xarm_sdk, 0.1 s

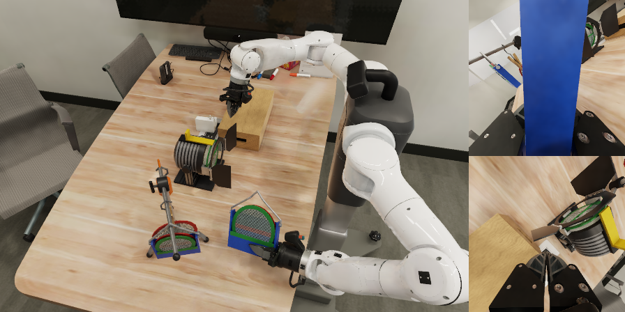R 482 -205 217, 16 20 -97, 62 74 25, 0. L 255 316 134, 95 -22 -21, -30 -78 -55, 21. Camera 182 810 1042, 19 -67 -71, -96 -27 0
right.set_servo_cartesian([481.6, -204.7, 216.9, 165.4, -0.2, 140.4])
right.set_gripper_position(0)
left.set_servo_cartesian([254.6, 316.3, 134.3, -111.3, -53.7, -85.5])
left.set_gripper_position(213)

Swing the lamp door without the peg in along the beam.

right.set_servo_cartesian([481.5, -205.1, 216.5, 165.4, -0.2, 140.3])
left.set_servo_cartesian([254.0, 373.7, 130.5, -107.0, -56.9, -79.4])
left.set_gripper_position(0)
